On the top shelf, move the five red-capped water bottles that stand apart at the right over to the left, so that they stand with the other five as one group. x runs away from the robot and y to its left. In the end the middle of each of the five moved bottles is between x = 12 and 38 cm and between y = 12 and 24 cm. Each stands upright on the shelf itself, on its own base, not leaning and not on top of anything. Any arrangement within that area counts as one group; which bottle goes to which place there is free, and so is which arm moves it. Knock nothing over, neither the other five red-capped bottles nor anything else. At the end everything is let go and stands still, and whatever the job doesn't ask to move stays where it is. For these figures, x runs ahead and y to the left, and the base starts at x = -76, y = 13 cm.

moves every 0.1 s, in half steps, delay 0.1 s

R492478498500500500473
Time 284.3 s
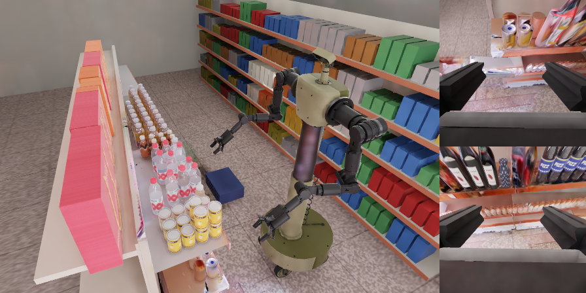C533 R482802689429566477470501595079e610748733 L548806496430568479468496595079e678748531 E500537

R486458498500500500473
R477428493501500498482
R471404491
R470392490500500500505
R473394491
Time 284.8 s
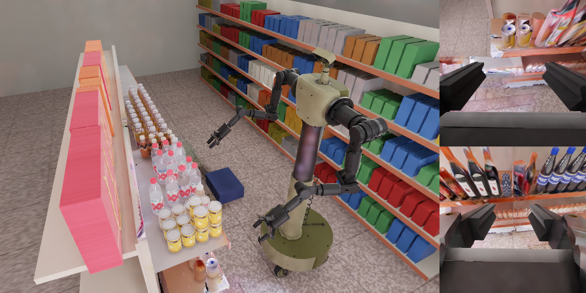C533 R477785686430567476468500595050e601746730 L548806496429568479468496595079e678748531 E500537

R477392493501500498500
R481392494
R483390494
R485388495501500498500
R489388496
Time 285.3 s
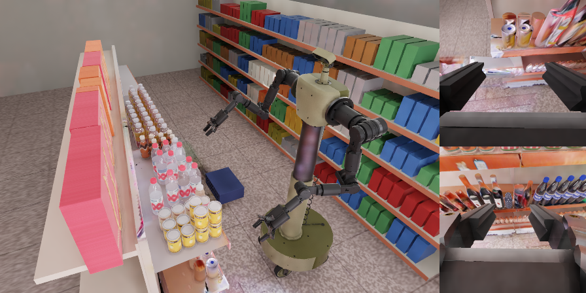C533 R472755683431568476467500594050e582740725 L548806496430568479468497595079e678748531 E500537

R492388498
R494386498498500499500e417442496
R499386497e416432498
R501388498501500498500
R504388499
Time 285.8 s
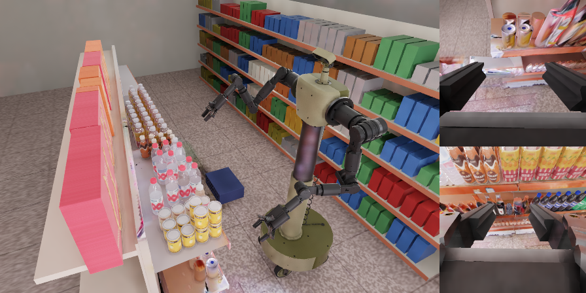C533 R471725682432569476466500594050e560725722 L548806496430568479468497595079e678748531 E500537

R508388501500500500500
R510388501
R512394502500500500500
R515396500499498497500e451406501
R515426500e468428509
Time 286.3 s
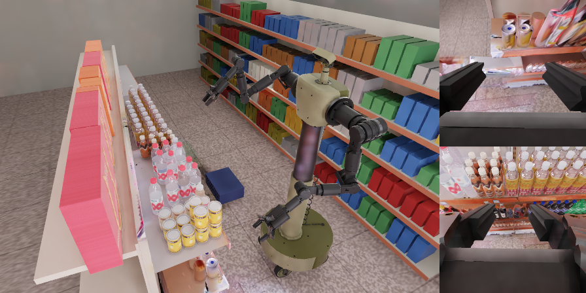C533 R474696682433570476465499594050e544703717 L548806496430568479468497595079e678748531 E500537

R510452501
R504480501
R500496500
hold
hold
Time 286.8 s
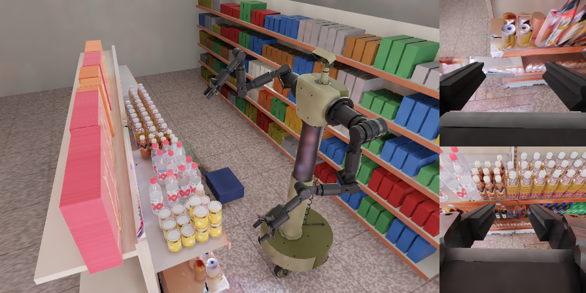C533 R475686683434571475464499593050e539693718 L548806496430568479468497595079e678748531 E500537

hold
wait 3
B505501505
B510502511
B514504516
B517505518
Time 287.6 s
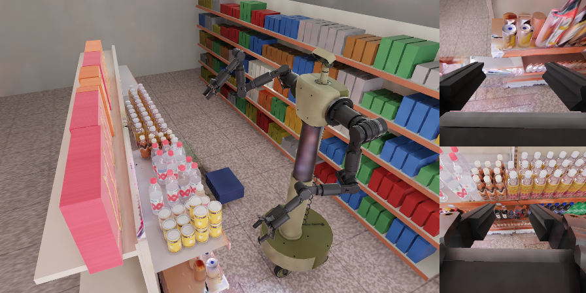C533 R474687681434571475464499593050e538693717 L548806495430568478468497595079e678748531 E500537

B518506519
B519505519
B519505519
B519505520
B518506520
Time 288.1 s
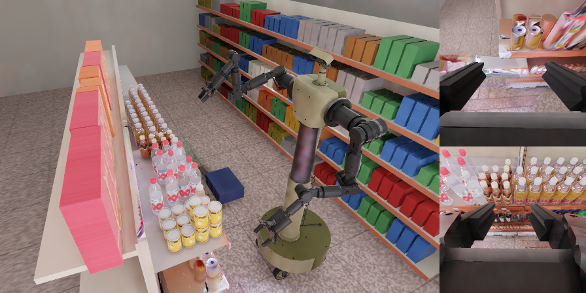C533 R467687669435571472460499592050e529693708 L550806487431568475463497593079e678748529 E500537

B518506520
B518506520
B518505519
B519505519
B519505520
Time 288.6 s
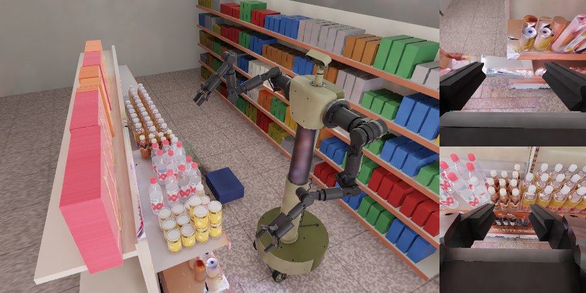C533 R461687658436571469456499590050e521693699 L551806479432568472459497591079e678748527 E500537

B519505520
B519506520
B518506520
B518506519
B518505519
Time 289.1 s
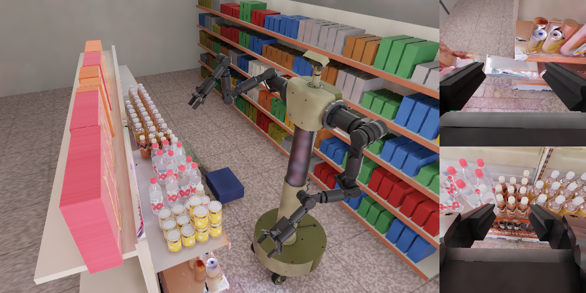C533 R454687644438571466451499587050e512693688 L554806470433568469455497589079e677748524 E500537

B518505520
B519505520
B519505520
B519505520
B519505519
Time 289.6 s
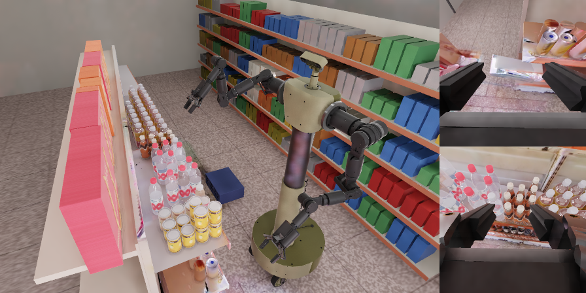C533 R449687631440571463447499585050e505693678 L556806462435568466451497587079e677748522 E500537

B518506519
B518506519
B518506519
B519505520
B519505520
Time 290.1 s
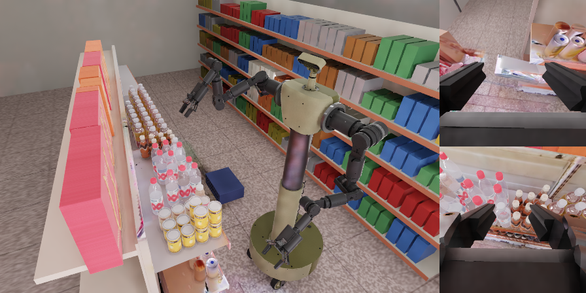C533 R444687618442571460443499582050e498693667 L559806454437568463447497585079e677748519 E500537

B519505520
B519505520
B518505520
B518505519
B518505519
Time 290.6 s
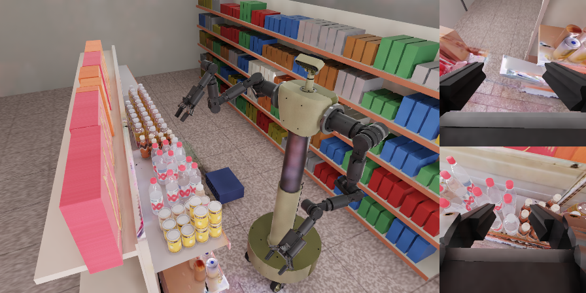C533 R440687604444571458440499580050e491693656 L563806446438568460443497582079e677748517 E500537

B519505519
B519505520
B519505520
B519505520
B519505520
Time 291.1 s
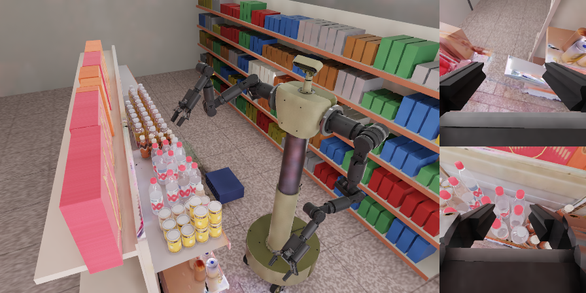C533 R436687592445571455436499577050e485693646 L566806440440568457439497579079e678748515 E500537

B514504514
B509503508
hold
hold
hold
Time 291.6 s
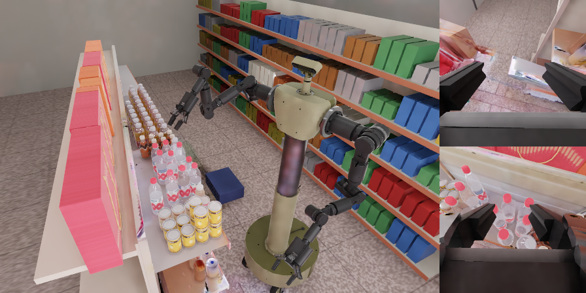C533 R434687582447571453434499575050e482694637 L569806434442568455437497577079e678748513 E500537

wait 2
R500520477e511516493
R503568423e537550476
R513602388e559572468
R520588411e550558476
R512538463e523524490
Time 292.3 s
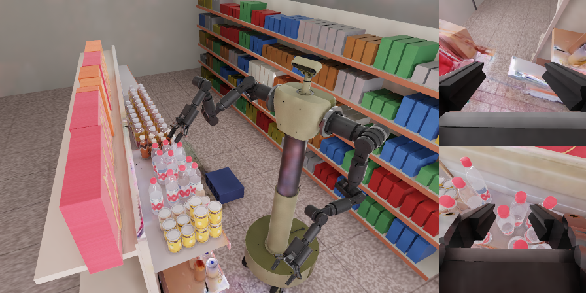C533 R436701566447571454434500575050e488703634 L569806434442568455437497577079e678748513 E500537

R502508494
hold
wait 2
R495510496
R489520491
R488524493
